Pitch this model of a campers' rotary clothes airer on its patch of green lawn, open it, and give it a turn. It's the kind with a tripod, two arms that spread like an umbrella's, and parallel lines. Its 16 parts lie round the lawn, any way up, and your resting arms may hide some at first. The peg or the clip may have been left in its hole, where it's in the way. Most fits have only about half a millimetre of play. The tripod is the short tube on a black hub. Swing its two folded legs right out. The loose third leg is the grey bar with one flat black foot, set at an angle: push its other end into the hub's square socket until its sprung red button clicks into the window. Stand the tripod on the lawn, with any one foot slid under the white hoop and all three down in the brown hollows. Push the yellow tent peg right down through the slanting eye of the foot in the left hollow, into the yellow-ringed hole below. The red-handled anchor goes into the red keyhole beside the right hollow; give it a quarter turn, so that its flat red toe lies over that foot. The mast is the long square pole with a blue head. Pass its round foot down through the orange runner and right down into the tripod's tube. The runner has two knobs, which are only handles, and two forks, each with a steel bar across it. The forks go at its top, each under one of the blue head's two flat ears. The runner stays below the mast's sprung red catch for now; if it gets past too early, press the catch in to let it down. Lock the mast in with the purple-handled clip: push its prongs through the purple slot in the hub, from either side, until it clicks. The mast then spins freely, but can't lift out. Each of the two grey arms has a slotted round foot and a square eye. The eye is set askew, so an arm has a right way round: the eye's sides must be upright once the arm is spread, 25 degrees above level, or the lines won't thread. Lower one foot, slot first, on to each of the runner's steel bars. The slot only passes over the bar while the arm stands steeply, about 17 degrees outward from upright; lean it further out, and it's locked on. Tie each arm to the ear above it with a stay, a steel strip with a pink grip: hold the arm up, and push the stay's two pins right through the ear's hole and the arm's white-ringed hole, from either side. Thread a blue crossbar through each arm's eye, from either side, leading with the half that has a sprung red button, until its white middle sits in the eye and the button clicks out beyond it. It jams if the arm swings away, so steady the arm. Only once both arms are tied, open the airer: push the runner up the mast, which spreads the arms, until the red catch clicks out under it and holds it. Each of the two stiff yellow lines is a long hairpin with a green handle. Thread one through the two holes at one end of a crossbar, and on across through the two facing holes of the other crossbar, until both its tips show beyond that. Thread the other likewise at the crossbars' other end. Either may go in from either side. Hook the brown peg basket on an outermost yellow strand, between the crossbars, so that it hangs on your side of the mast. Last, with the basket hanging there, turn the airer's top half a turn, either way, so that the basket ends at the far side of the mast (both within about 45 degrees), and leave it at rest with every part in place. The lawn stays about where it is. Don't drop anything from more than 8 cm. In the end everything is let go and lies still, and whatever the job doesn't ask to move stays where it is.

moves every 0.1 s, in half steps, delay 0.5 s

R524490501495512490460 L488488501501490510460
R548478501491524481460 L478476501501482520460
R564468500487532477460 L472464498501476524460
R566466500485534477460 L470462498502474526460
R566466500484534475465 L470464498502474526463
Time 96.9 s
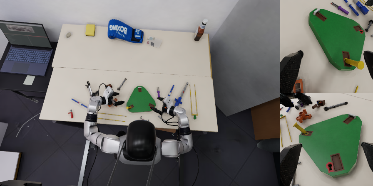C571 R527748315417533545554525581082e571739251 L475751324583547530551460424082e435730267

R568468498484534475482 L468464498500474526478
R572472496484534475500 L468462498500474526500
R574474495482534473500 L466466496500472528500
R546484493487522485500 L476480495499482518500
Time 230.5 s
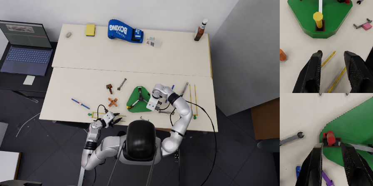C571 R524753311488596475409499542024e559697290 L471759296573549547558492419030e435730230

L450504527495486514500
L460508529497486512500
L464510530497488512500
L467512524495490510500
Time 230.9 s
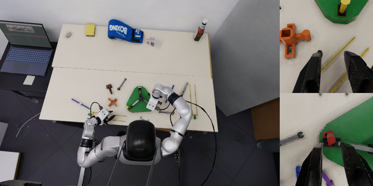C571 R524752311488596475409499542024e559697290 L459759301562561549565495425030e431727233

L471510520497490508500
L473508518497492508500
L475506518498492508500
L475506518498492508500
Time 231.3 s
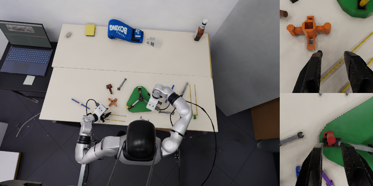C571 R524752311488596475409499542024e559697290 L454760305556566551570497428030e429726237

L475506516498492508500
L475504514498494508500
L479502509500494506500
L482498507500496504500
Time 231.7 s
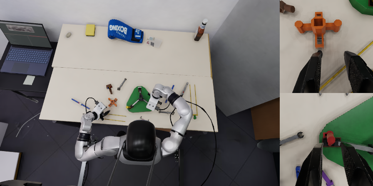C571 R524752311488596475409499542024e559697290 L452762308552568551571497430030e429726240

L486496507
L486496507
L486496507502496504500
L486496507502496504500
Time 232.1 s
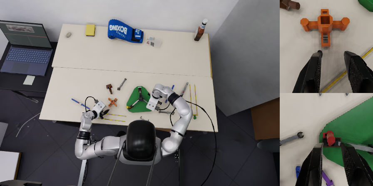C571 R524752311488596475409499542024e559697290 L450763310550570550572498431030e428726242

L486496505502496504500
L486496505
L486496505
L486496507
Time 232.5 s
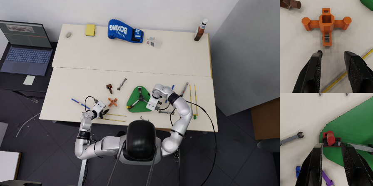C571 R524752311488596475409499542024e559697290 L450763310549571551573498431030e428727243

L486496507
L486496507
L488496507
L488496507
L488494507
L490496505
L490496505
L488494505
L488496505
L490496505
L490496505
L490496505
L505518520
L516534531
L514534527
L507530518
L505526518
L503516514500498502471
L496508506500498502471
L494500502500498502484
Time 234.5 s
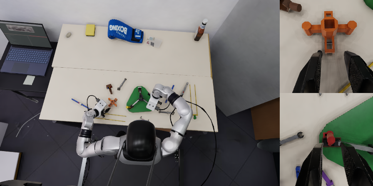C571 R524752311488596475409499542024e559697290 L453767314549570551573499432030e430729245

L494500502500498502486
L494500502500498502486
L492500502500498502486
L492484502
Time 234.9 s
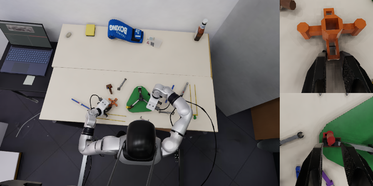C571 R524752311488596475409499542024e559697290 L454770315549571551573499432016e431731248

L492468502
L494454504
L496448506
L496464504
L496478506
L496488506
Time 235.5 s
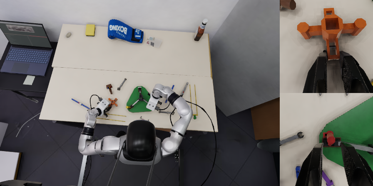C571 R524752311488596475409499542024e559697290 L454769315548572551573499432015e430730248

L494490506
L494490506
L494490506
L494490506
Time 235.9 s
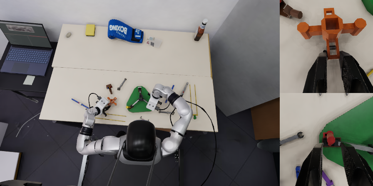C571 R524752311488596475409499542024e559697290 L454764315548572551573499432015e429728248

L494492506
L496494504
L498496502
L498496502
hold
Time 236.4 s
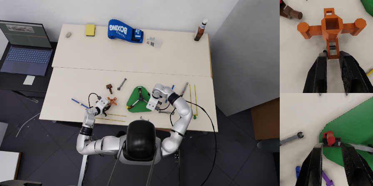C571 R524752311488596475409499542024e559697290 L454763315548572551573499432015e429728248

hold
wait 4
R502480502498502508506 L489470517509498513490
R504460504497504516506 L478438533518494525490
R502450502493506524500 L469428544526492534490
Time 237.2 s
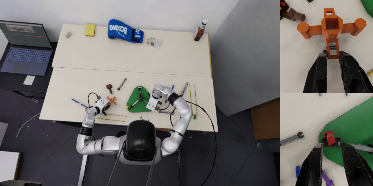C571 R524752311488596475409499542024e560697289 L453762316547571552574500432015e428727249

R500452502494508526500 L467438546526492536490
R498456500494508528500e513484489 L463448546526492538490
R498460498494508528500e513484489 L461452548526490538490
R498464496492508527500 L463458544526490538490
R500468496492508527500 L463458546526492538490
R500468498492508529500 L467456544527492540490
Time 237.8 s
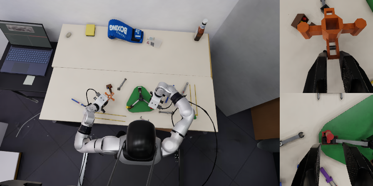C571 R525745312476593474411490545029e562696288 L449752322534571562573521435015e427724252

R500468498494508528500 L471454542529492540490
R498466498494508528500 L476450536530492538490
R498466498494508528500 L482448531532494538490
R498468498494508530500 L490442527532496538490
